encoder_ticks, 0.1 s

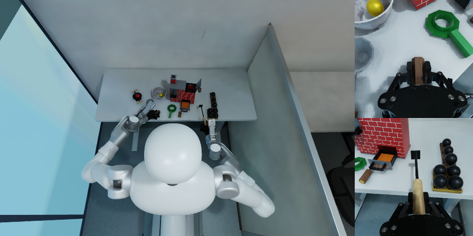R joints -17 48 -20 -132 47 20 -37, 421 -209 89, 92 11 -38, 12 -99 0, 18. L joints -27 44 43 -94 -44 32 -10, 537 125 22, 64 -53 -56, -63 -77 1, 20. Camera -129 -11 1228, 46 -1 -89, 0 -100 1
1850,2591,1820,551,2586,2276,1632,18,1739,2545,2534,979,1548,2410,1939,20

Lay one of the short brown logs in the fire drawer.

1850,2591,1820,551,2586,2276,1632,0,1711,2510,2519,937,1530,2481,1996,7
